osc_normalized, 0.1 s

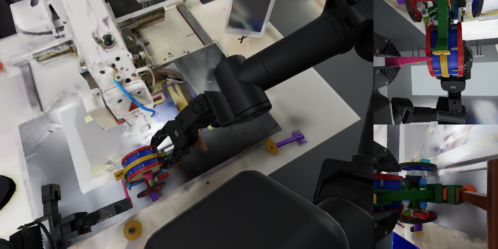R 312 16 141, 3 64 -77, -100 1 -3, 62. L 229 144 182, -9 -100 -2, -4 -1 100, 16. Camera 137 14 757, 35 -19 -92, -47 -88 0

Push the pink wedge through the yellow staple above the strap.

[0.000, 0.000, 0.000, 0.000, 0.000, 0.000, 0.62, 0.007, -0.002, -0.001, 0.007, 0.003, 0.033, 1.00]
